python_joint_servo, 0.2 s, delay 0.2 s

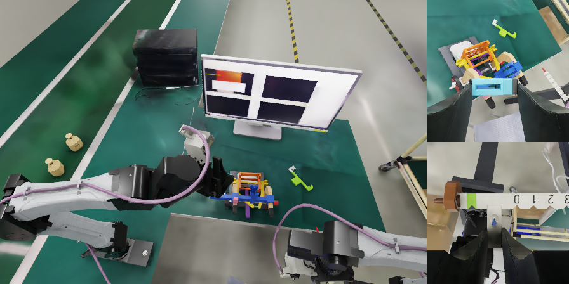R joints 83 91 68 -81 -1 -17, 29 -244 127, -6 -25 -97, 98 15 -10, 16. L joints -72 64 64 -26 -33 -40, 174 112 307, 75 -56 -36, -41 -82 40, 51. Camera -141 80 869, 60 11 -79, 18 -98 0
right.servo_j([1.444, 1.586, 1.179, -1.422, -0.024, -0.293])
right.gripper.move(0.016)
left.servo_j([-1.258, 1.123, 1.125, -0.449, -0.570, -0.701])
left.gripper.move(0.051)

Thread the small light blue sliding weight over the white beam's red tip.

right.servo_j([1.587, 1.532, 1.156, -1.401, 0.153, -0.513])
right.gripper.move(0.000)
left.servo_j([-1.440, 1.052, 1.047, -0.311, -0.799, -1.048])
left.gripper.move(0.008)
